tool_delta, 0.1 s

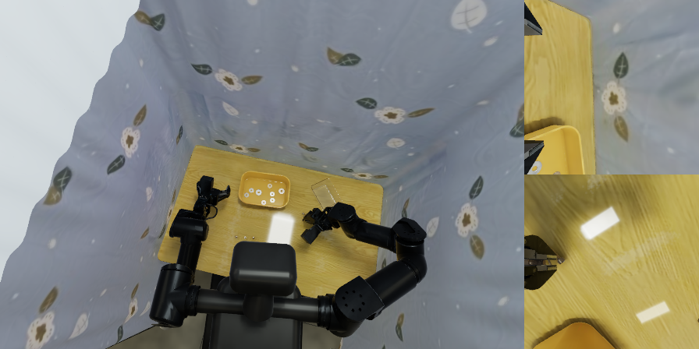R 235 1378 271, -31 93 18, -68 -35 65, 6. L -182 1259 409, 22 58 79, 97 -1 -26, 107. Camera 1420, 1 94 34, 100 -2 0

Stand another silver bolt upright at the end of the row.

R504498501500501554494
